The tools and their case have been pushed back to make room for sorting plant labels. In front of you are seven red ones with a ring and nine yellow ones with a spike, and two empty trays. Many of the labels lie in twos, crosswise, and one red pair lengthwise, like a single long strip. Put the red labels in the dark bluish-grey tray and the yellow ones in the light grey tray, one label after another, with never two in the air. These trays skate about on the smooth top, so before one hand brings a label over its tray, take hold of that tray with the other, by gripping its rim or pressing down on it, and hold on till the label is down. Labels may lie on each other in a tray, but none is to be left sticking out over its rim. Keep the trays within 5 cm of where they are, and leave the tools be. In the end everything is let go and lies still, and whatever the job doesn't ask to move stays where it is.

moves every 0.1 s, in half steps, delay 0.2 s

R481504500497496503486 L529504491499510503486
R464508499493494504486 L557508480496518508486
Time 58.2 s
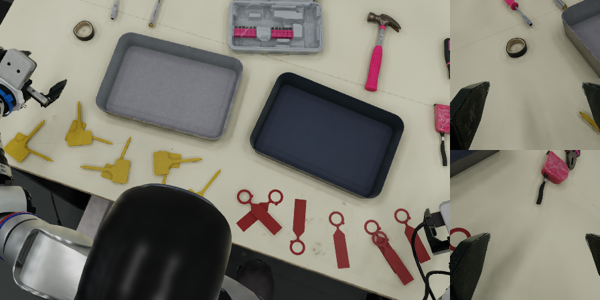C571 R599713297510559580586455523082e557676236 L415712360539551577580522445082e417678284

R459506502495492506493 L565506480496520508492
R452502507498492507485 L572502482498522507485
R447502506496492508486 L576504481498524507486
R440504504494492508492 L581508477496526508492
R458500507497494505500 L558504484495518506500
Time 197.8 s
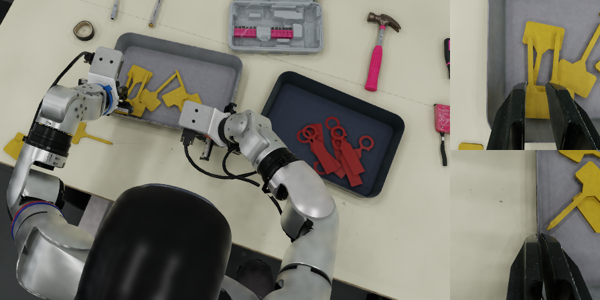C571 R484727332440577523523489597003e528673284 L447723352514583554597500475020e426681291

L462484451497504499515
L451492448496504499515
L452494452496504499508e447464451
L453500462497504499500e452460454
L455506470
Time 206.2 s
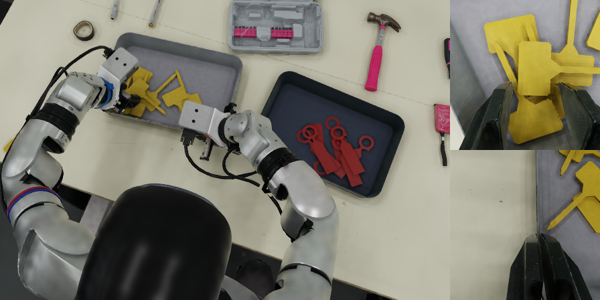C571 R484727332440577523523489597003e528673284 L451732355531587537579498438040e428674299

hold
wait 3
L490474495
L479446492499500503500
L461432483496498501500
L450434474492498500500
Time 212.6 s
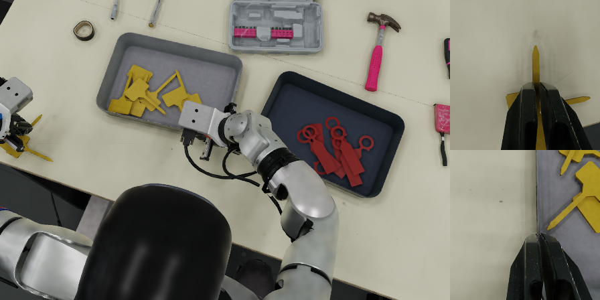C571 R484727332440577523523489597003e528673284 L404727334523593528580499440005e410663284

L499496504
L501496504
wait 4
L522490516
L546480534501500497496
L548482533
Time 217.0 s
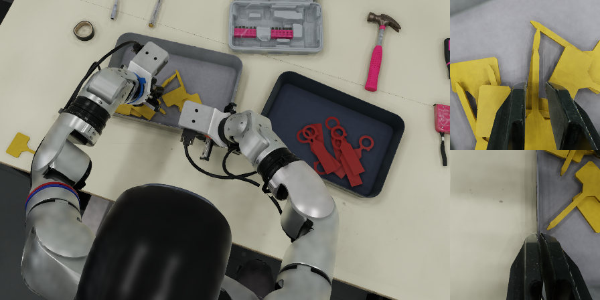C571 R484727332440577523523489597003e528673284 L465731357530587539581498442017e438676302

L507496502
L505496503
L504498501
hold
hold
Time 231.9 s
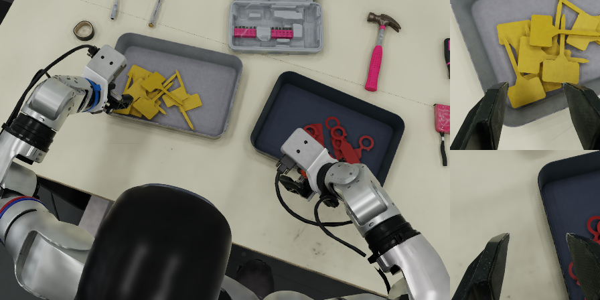C571 R529713311454580539563499577049e562660255 L448719349530585543582500443048e420673293

R548490487501514502500 L483484493505500494500
R562492483501518502500 L477484488505500494500
R580490475500522500500 L469484482505498496500
R553490488503516501500 L482484491505498496500
R553490488503516501500 L483480493505498496500
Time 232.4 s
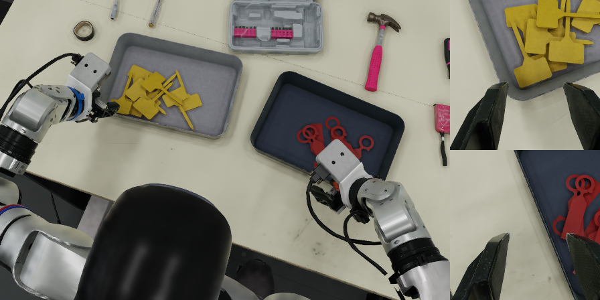C571 R542712306459581543573500569049e564655247 L443718345531584544582499443048e415671287

R564492482500518500500 L477482488505498496500
R578492476499522498500 L472482485505498496500
R558490486502516499500 L483482493505500496500
R549492489502512499500 L484480496505500496500
R547492490500512500500 L486484496
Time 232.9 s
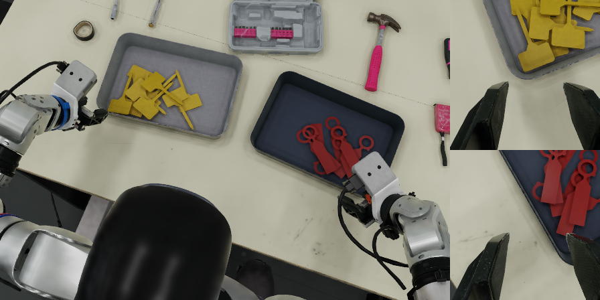C571 R555711301465581547581501559049e564651242 L438715341532583545582499443048e411669282

R548494487499512498500 L484486495
R542494487499512498500 L486486496
R534496489499510498500 L487488498
R531494491499508498500 L489488499504498499500
R529496493501508497500 L489490499
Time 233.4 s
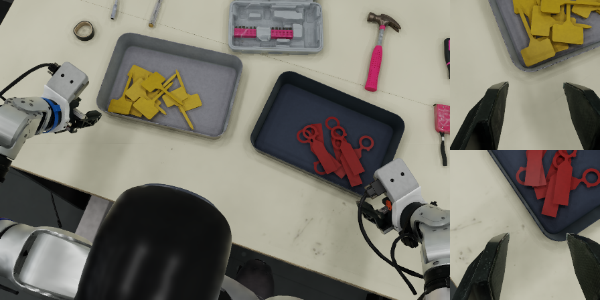C571 R562711299468581549585502553049e564650240 L436713340534582546582499442048e409667279

R529496491501508497500 L489490499
R529496491499508498500 L489490499
R527494492499506498500 L489492497
R523496493499506498500 L489494499
R515496495 L492494502
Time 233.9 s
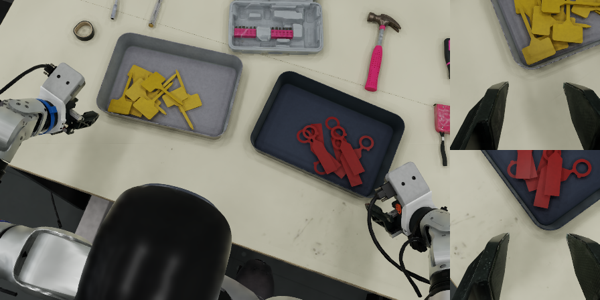C571 R566711298469581550587503550049e563650240 L435712339534582547582499442048e408667278

R513496496 L492494502
R511496496 L492494502
R511496496 L492496502
R511496496 L494498502
R510496497 L496500499
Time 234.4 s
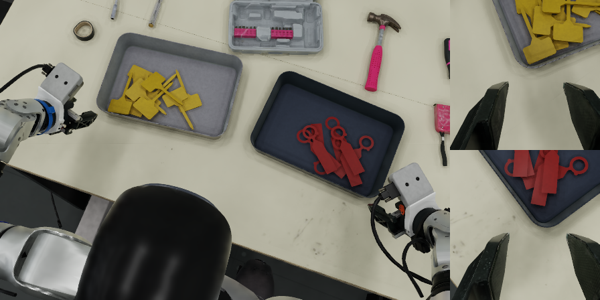C571 R567711297470581550587503549049e563650240 L435712339534581547582499443048e408666278

R506498498
hold
hold
hold
hold
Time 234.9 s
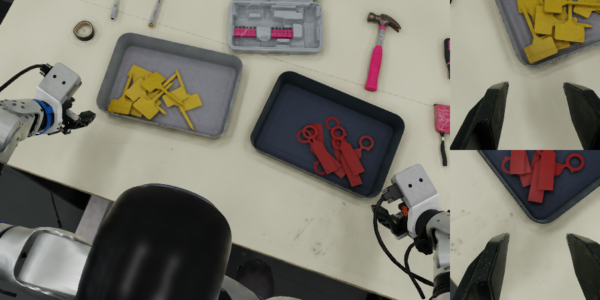C571 R568711297471581550588502548049e563649239 L434711339534581548582499443048e408666277

hold
hold
hold
hold
hold
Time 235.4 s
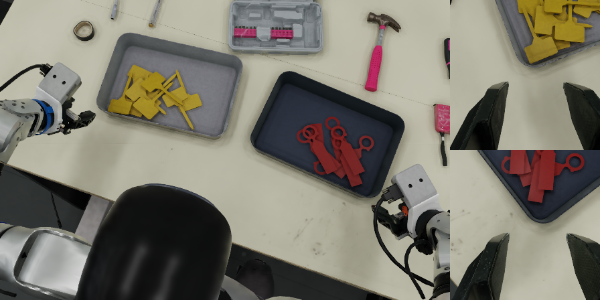C571 R568711297471581550588502548049e563649239 L434711339534581548582499443048e408666277

hold
hold
hold
hold
hold
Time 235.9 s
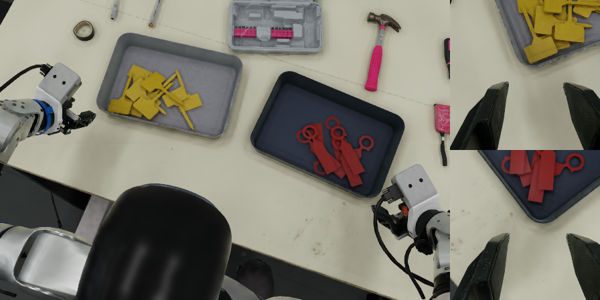C571 R568711297471581550588502548049e563649239 L434711339534581548582499443048e408666277

done
